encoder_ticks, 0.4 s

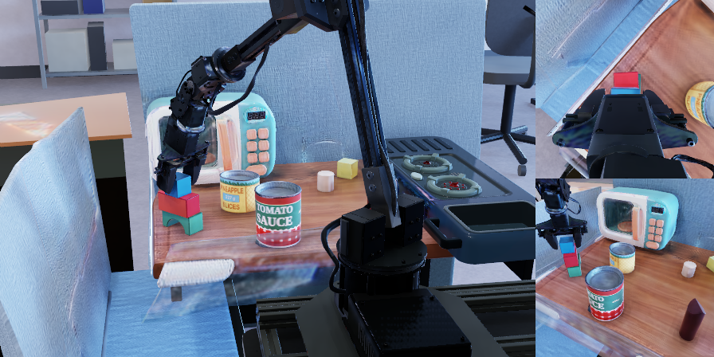R joints 33 16 14 5 37 -13, 322 218 85, 26 24 -94, 68 -73 0, 43. Camera -661 218 442, 93 -13 -35, -14 -99 -1
2422,2235,2213,2100,2473,1897,43

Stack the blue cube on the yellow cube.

2422,2239,2216,2103,2463,1897,19
